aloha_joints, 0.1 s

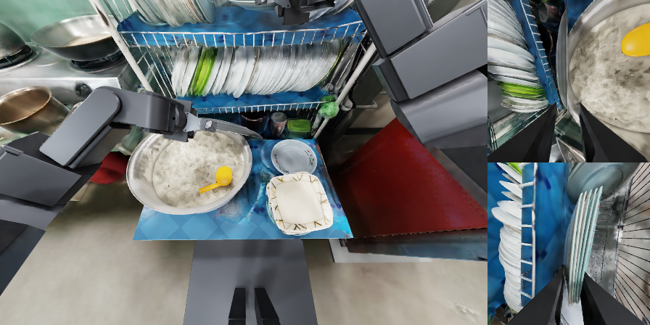R joints -71 20 45 -81 13 49 35, 771 -67 536, 88 32 -34, 33 10 94, 20. L joints 40 -42 -40 112 23 -56 -71, 547 182 320, 60 -14 -79, -77 19 -61, 33. Torso joints 120. Base. Camera 218 25 654, 50 0 -87, 0 -100 0
[0.696, -0.731, -0.696, 1.956, 0.402, -0.981, -1.240, 0.33, -1.247, 0.350, 0.793, -1.406, 0.231, 0.857, 0.612, 0.20, 0.120, 0.000, 0.000, 0.000]

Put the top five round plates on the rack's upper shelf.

[0.696, -0.731, -0.696, 1.956, 0.402, -0.981, -1.240, 0.34, -1.270, 0.310, 0.817, -1.311, 0.280, 0.823, 0.577, 0.00, 0.120, 0.000, 0.000, 0.000]
